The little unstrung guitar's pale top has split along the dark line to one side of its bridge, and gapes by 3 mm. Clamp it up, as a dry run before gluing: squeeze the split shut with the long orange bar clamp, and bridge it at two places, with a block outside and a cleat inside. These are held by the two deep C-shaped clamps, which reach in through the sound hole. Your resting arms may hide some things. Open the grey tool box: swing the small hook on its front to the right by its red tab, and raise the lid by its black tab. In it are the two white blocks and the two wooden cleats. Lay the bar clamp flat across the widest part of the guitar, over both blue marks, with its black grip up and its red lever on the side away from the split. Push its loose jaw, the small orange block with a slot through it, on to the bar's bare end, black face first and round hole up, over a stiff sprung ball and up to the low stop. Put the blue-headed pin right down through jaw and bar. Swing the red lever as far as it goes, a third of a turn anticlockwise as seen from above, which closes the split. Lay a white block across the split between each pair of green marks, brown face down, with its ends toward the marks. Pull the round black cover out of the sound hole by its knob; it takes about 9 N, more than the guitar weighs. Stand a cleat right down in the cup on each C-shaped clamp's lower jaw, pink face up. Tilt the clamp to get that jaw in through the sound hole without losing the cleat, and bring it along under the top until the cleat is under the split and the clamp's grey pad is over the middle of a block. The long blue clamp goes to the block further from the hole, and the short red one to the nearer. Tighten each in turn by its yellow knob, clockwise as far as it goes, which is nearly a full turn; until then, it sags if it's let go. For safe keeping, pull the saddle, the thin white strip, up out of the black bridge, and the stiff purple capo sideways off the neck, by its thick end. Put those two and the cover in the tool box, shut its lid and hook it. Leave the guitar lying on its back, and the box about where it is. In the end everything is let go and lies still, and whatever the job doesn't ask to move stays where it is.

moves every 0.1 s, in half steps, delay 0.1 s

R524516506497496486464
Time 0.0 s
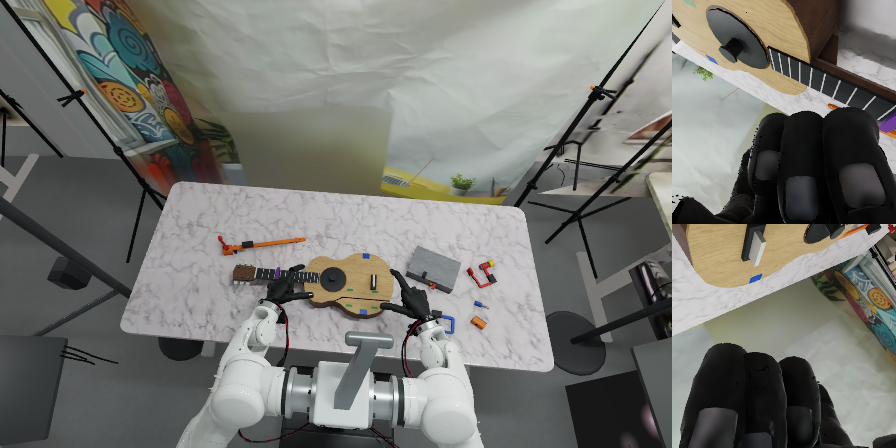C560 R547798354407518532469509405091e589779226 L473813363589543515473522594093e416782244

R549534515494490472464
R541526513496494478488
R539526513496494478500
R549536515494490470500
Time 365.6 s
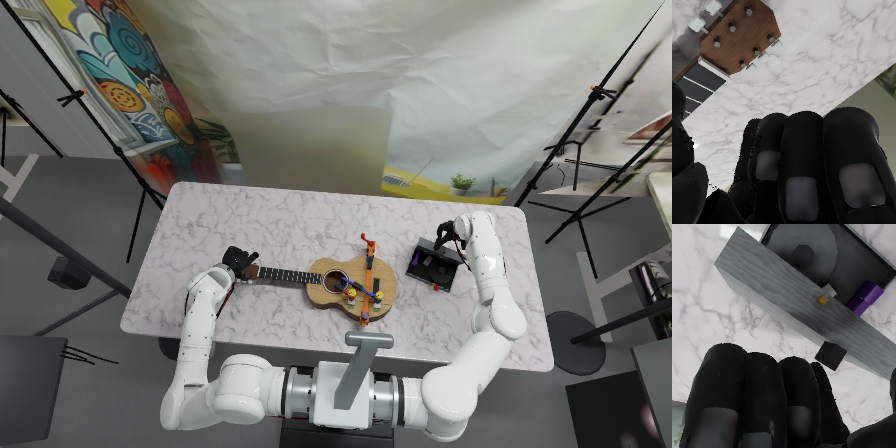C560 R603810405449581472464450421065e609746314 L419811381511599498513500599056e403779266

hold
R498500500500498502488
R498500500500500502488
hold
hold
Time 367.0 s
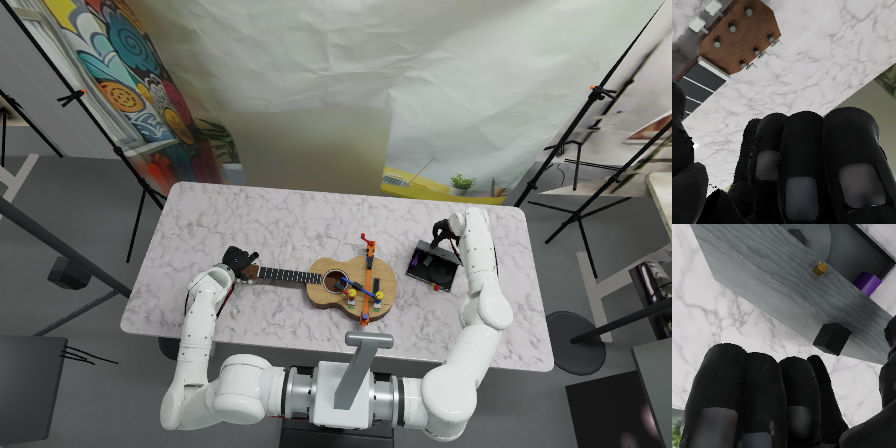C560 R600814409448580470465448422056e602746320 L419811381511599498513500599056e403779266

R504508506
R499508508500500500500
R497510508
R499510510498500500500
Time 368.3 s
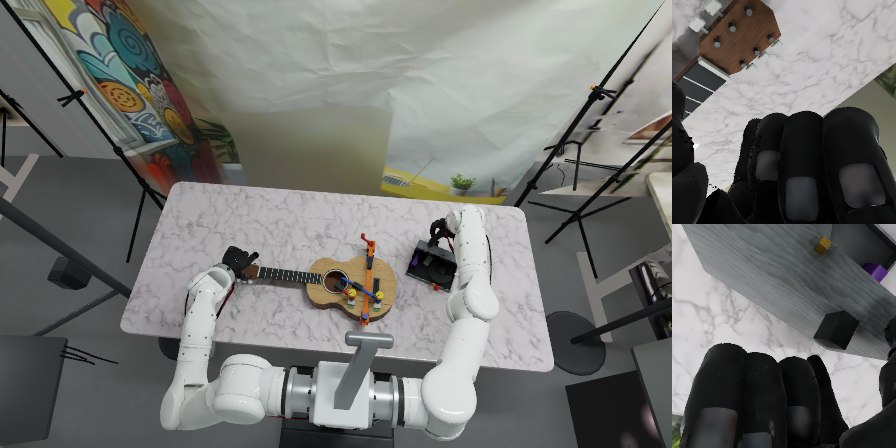C560 R599818412447579469465446423056e594745325 L419811381511599498513500599056e403779266

hold
R500500500500500500460
R500500500500500500460
R502500500500500500472
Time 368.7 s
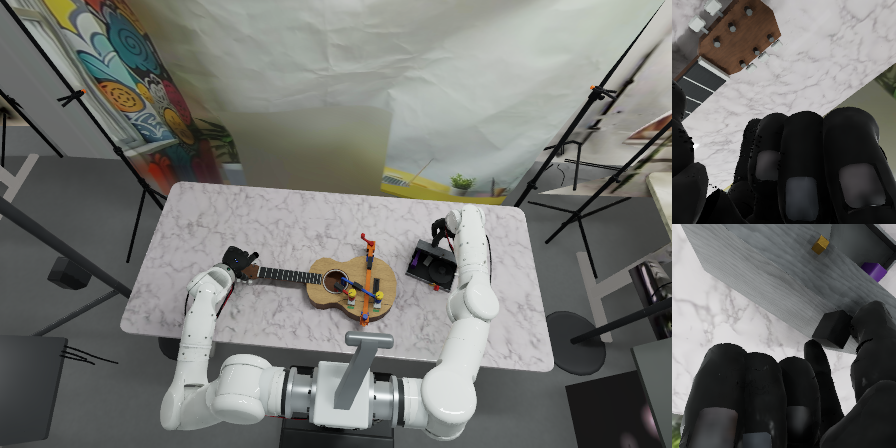C560 R598818413447579469465446423028e594745325 L419811381511599498513500599056e403779266

R502502498498500500479
R502502498498500500479
R502502498500500500479
hold
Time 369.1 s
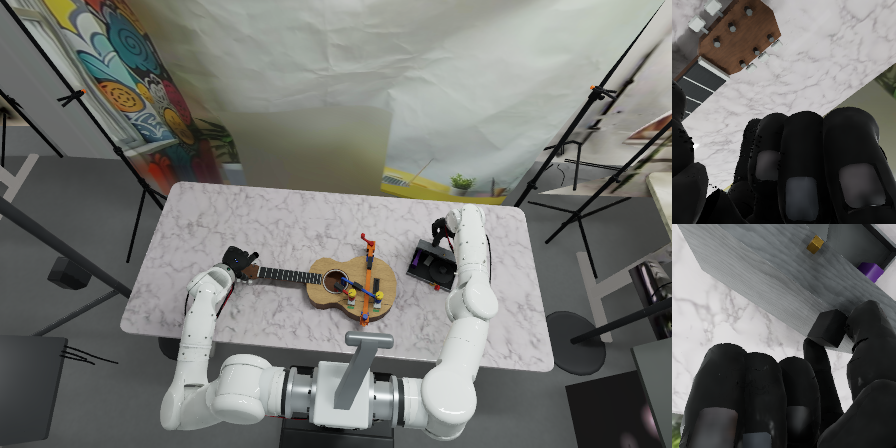C560 R598818413447579469465446423025e593745326 L419811381511599498513500599056e403779266

hold
hold
hold
R497504492510502495490
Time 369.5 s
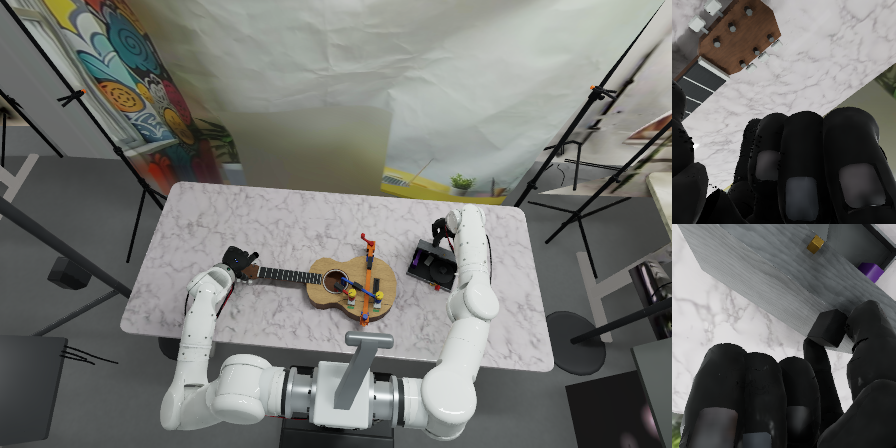C560 R599818413447579469465446423025e595746324 L419811381511599498513500599056e403779266

R493504484514500493490
R480506469521496491490
R469508464529496488490
R465510460531494486490
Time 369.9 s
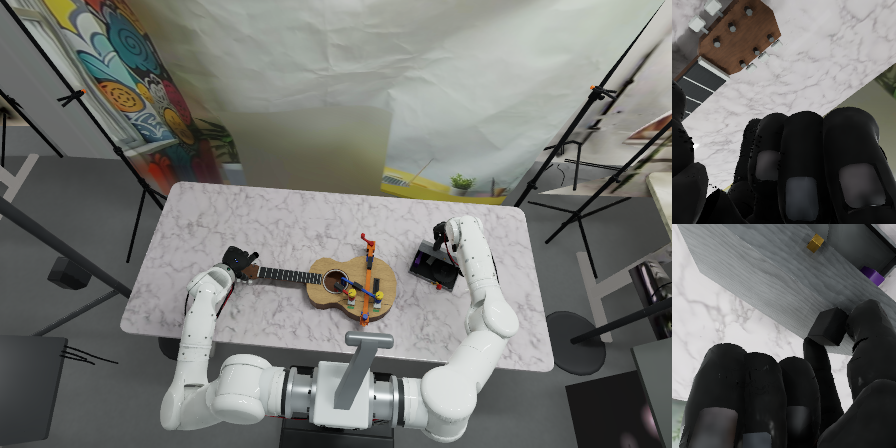C560 R599819409452586481459459418024e608750313 L419811381511599498513500599056e403779266

R461512461531494486490
R463514460533494488490
R465516462533494488490
R467518464531496486490
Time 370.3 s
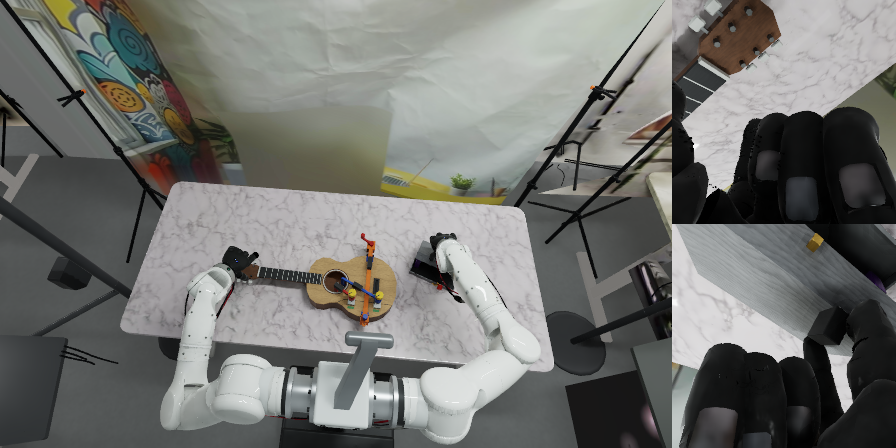C560 R596823401463593501457484411024e618754297 L419811381511599498513500599057e403779266

R469520464531496486490
R472522466531496488490
R474526468531498488490
R478528471531498488490
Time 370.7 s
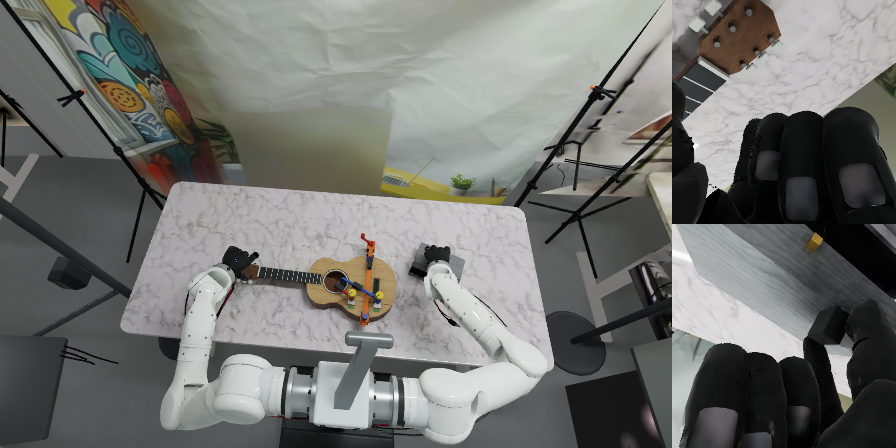C560 R592828395474594523457510410024e621757288 L419811381511599498513500599057e403779266

R483516481518498493490
R485514485516500495490
R487512489522500493490
R487516487520498493490
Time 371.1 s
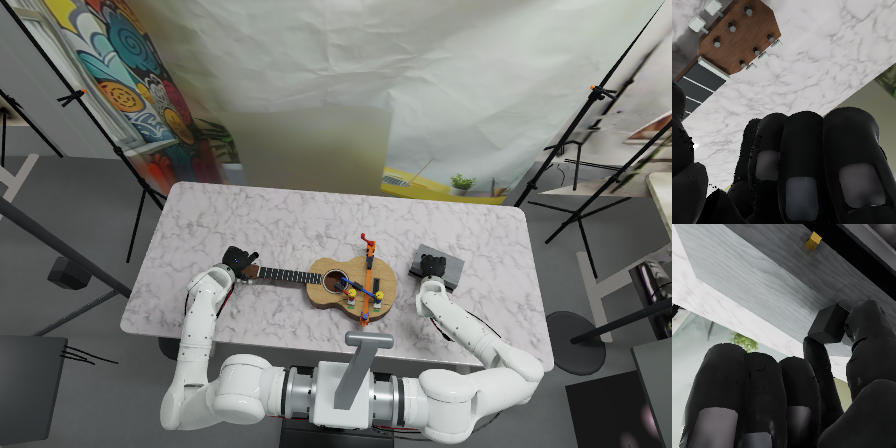C560 R590832391480590538459527413023e620761284 L419811381511599498513500599057e403779266

R491514493516500493490
R496510496514500495490
R496508496512500495490e485530481
R496506496512500495490e482532477
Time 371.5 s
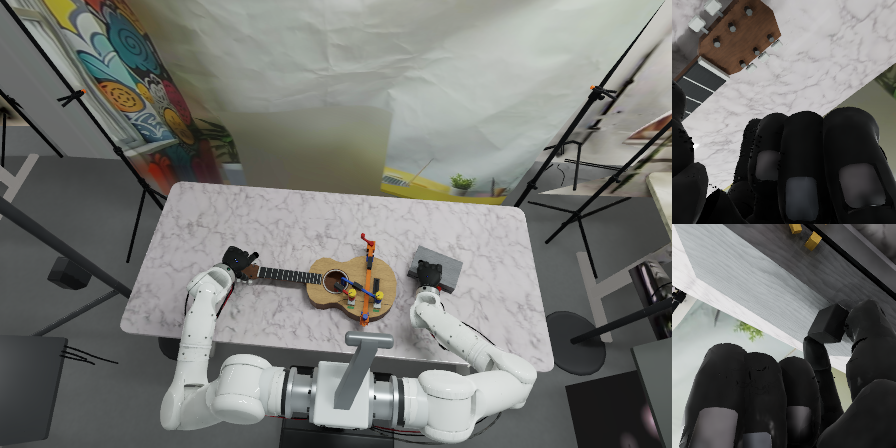C560 R588836389484587547461538416023e618766282 L419811381511599498513500599057e403779266

R498508496512502497490
R498508496512500497490
R500508496508500497490
R500508496
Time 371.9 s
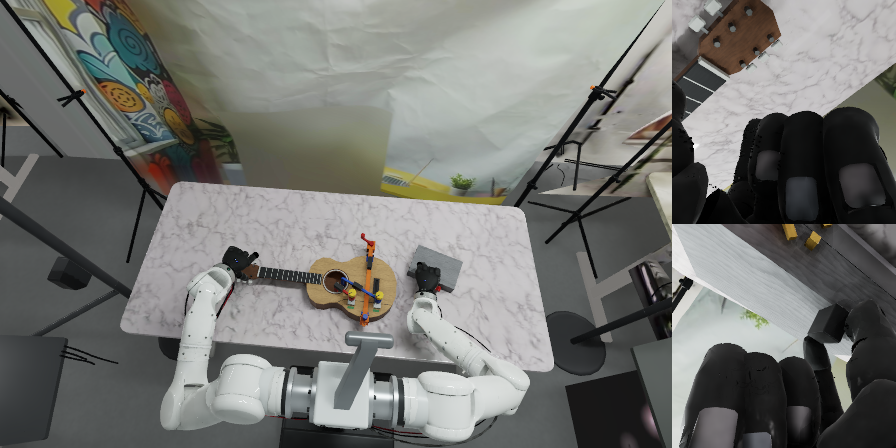C560 R588836388487583555463547420023e615771279 L419811381511599498513500599057e403779266

R500508496e495508492
R500508496e495506490
R502508496
R500508494
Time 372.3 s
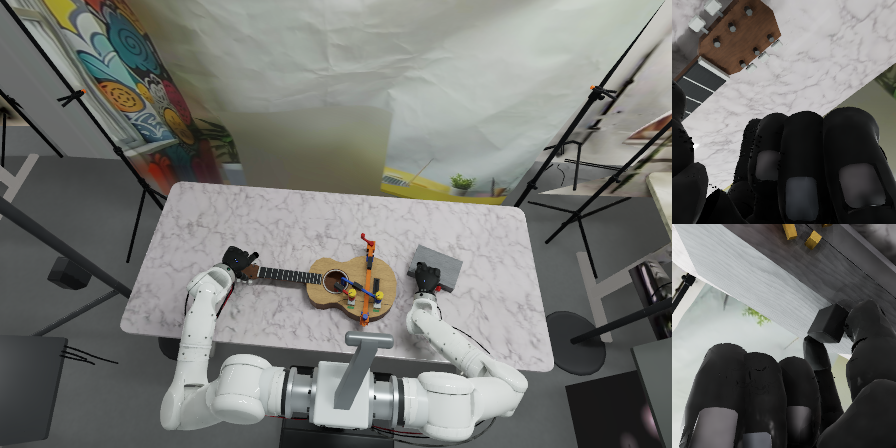C560 R588836389488582556463549421023e614773278 L419811381511599498513500599057e403779266

R500508494
R500508494
R500508494
R500506496
R500506496
R500506494
R500506494
R500506496
R500506496496500502517
R500506494496500502517
R500506494496500500511
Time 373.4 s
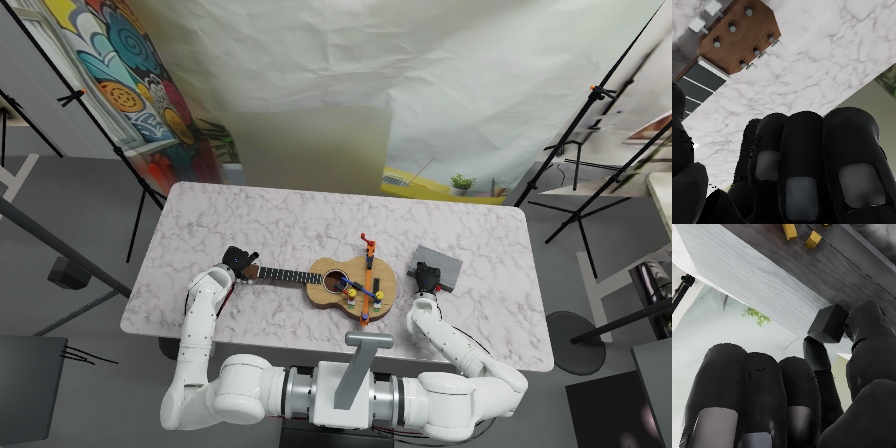C560 R588837388487582555463547420027e614773278 L419811381511599498513500599057e403779266

R496498500
R498494504
R500494504
R500496502
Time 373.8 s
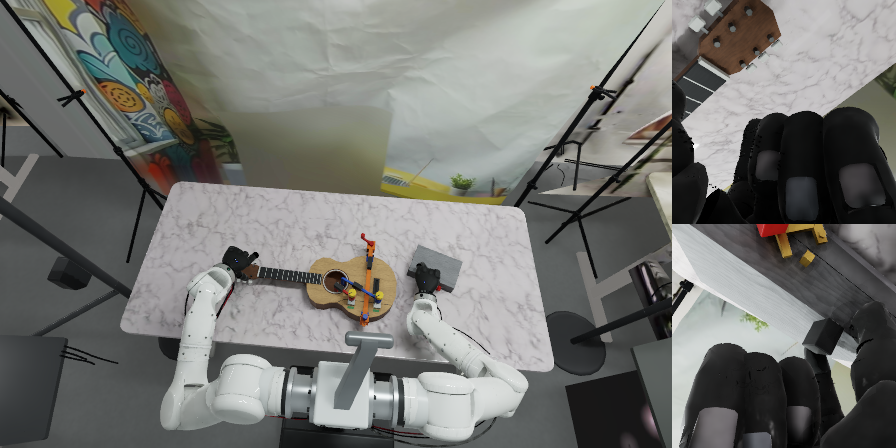C560 R588838387487583554463546420032e614772277 L419811381511599498513500599057e403779266

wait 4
R500476500
R500452500
R500450500502496498500
R498460496502490496500e515484481
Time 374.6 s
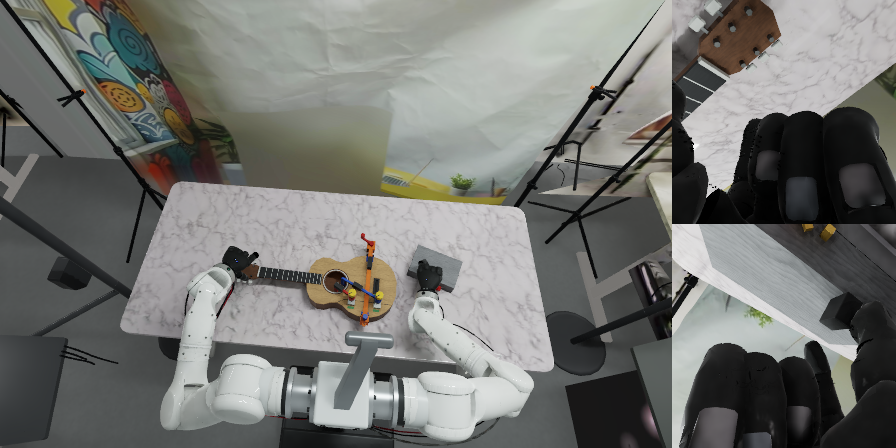C560 R589833388488583554463547420033e616770277 L419811381511599498513500599057e403779266

R503482490501480488500e516484473
R511494485501474484500
R515504483501472482500
R515504483503470480500
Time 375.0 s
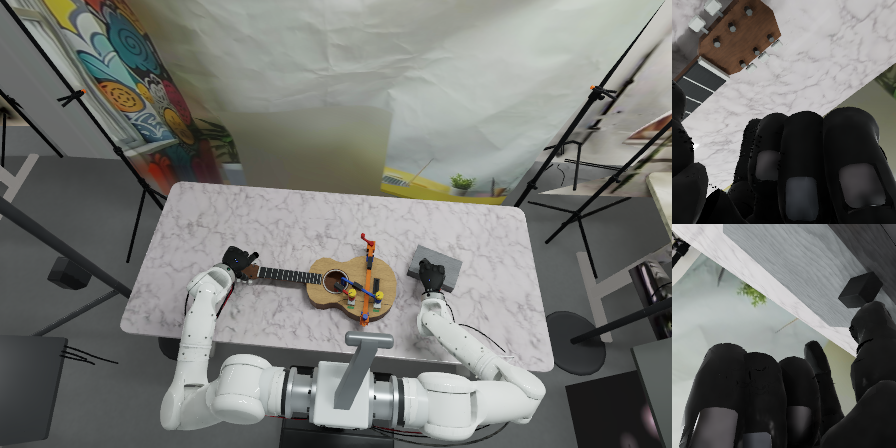C560 R590827386487583554481551416033e621764273 L419811381511599498513500599057e403779266

R517508481501468480500
R519508483501470480500
R519508485500470478500
R517508483500470478500
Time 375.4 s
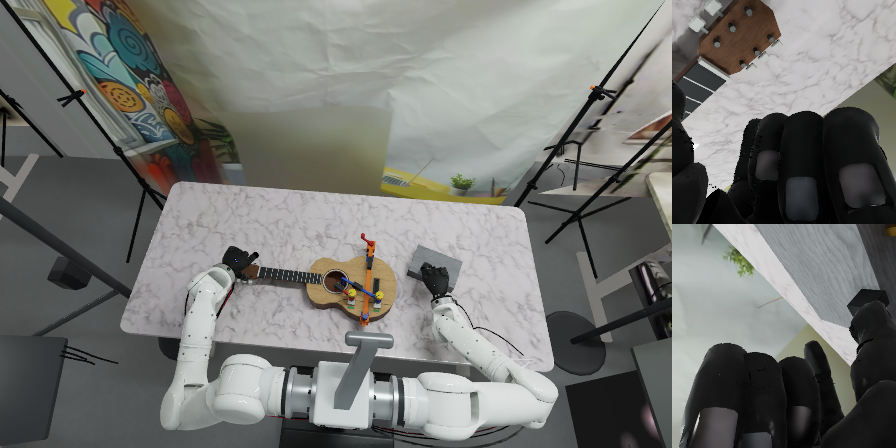C560 R592827383486584553508554416033e625758271 L419811381511599498513500599057e403779266

R521506485501470480500
R519506485501470480500
R521508485503470480500
R519510485503470480500
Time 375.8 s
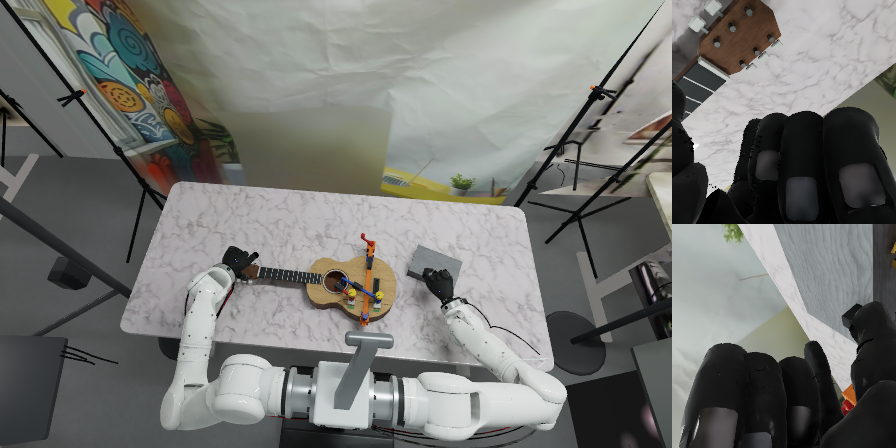C560 R594827381487585551532552421033e627753270 L419811381511599498513500599057e403779266

R521518487500470478500
R523524486501470480500
R521530487501474482500
R517532489501478484500
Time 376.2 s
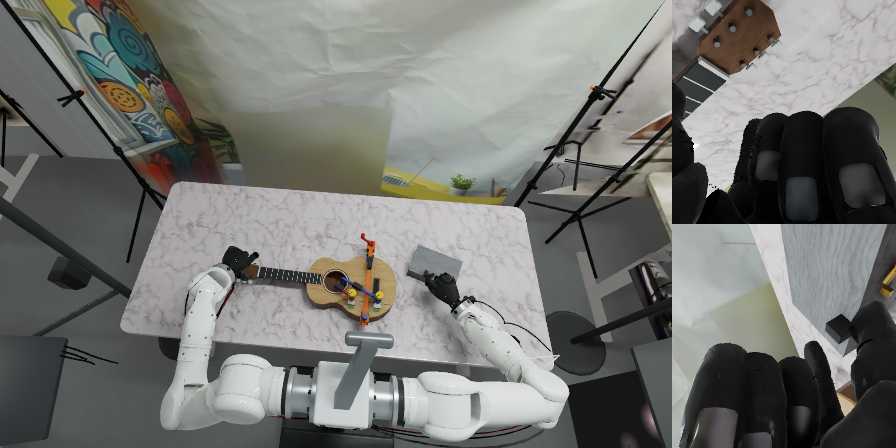C560 R598830378488586550559547435033e628752271 L419811381511599498513500599057e403779266

R513526491501482488500
R512516495499492492500
R510514497500494494500
R506516496500490494500
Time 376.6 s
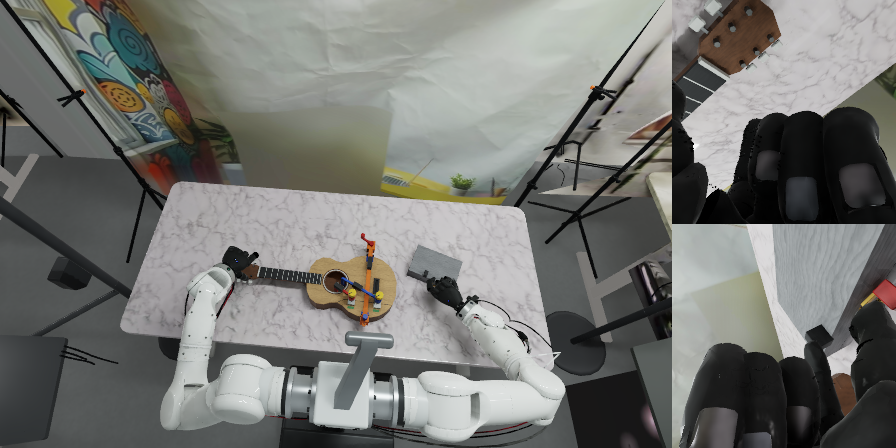C560 R600834376489586550570542442033e627753272 L419811381511599498513500599057e403779266

R508518493499488492500
R508518493499490492500
R508518493499490492500
R506514494500492494500
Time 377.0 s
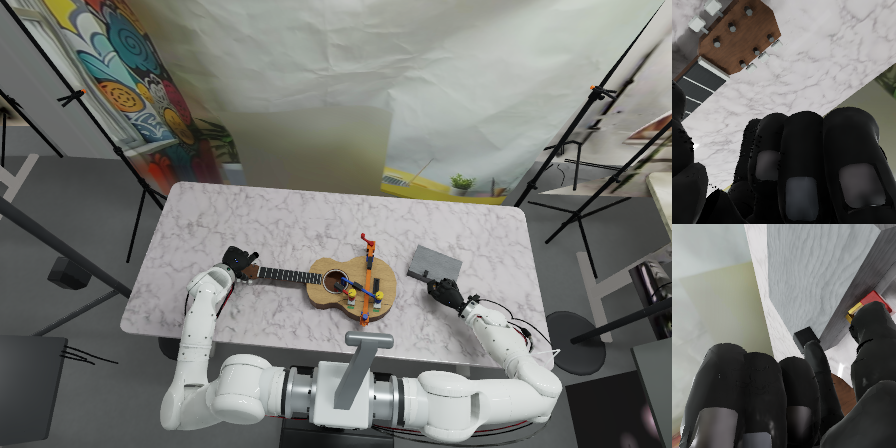C560 R600836375489586549576539449033e626755274 L419811381511599498513500599057e403779266

R506508498
R502506500
R500504498
R500504498
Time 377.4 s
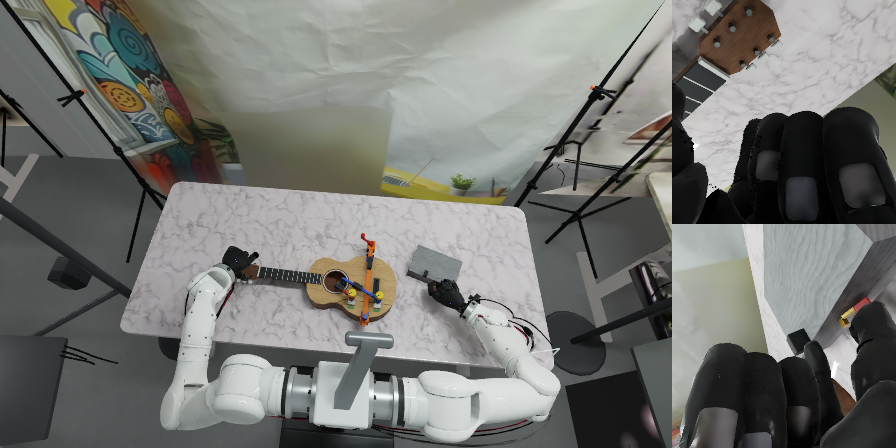C560 R601837375490587549578537450033e626755274 L419811381511599498513500599057e403779266

R500504498
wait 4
R500518496500500500493
R499530492500500500493
R501530490
